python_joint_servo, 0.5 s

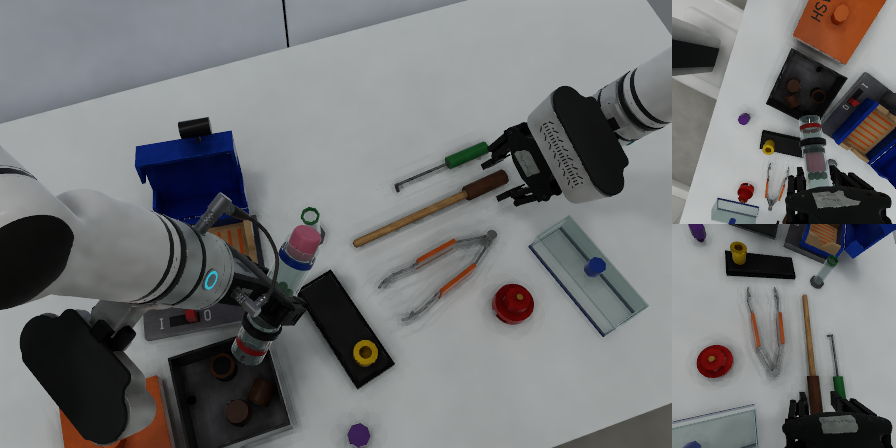R joints 45 83 -138 -46 -78 -48 79, 432 -237 46, 23 32 -92, 95 12 28, 31. L joints -56 -85 133 86 -76 -65 -177, 347 56 140, 9 -35 -93, 87 48 -10, 34. Camera 170 53 679, 38 -12 -92, -30 -95 0
right.servo_j([0.793, 1.448, -2.411, -0.806, -1.369, -0.832, 1.379])
right.gripper.move(0.031)
left.servo_j([-0.976, -1.479, 2.315, 1.509, -1.326, -1.129, -3.091])
left.gripper.move(0.034)

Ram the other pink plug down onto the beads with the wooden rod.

right.servo_j([0.806, 1.488, -2.407, -0.751, -1.367, -0.827, 1.358])
right.gripper.move(0.030)
left.gripper.move(0.020)
